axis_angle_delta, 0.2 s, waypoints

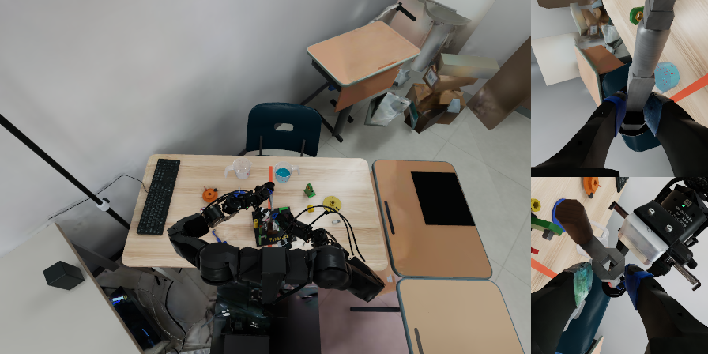R 230 -13 252, 50 78 -36, 13 35 93, 26. L 347 8 230, 50 -72 -48, -22 43 -88, 14. Camera -172 31 1268, 50 0 -87, 3 -100 2

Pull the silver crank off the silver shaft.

right position: 0.1 -0.5 1.4; rotation: 0.54 0.42 -0.73 3.1; gripper: 0.0
left position: 0.0 0.0 0.0; gripper: 0.0
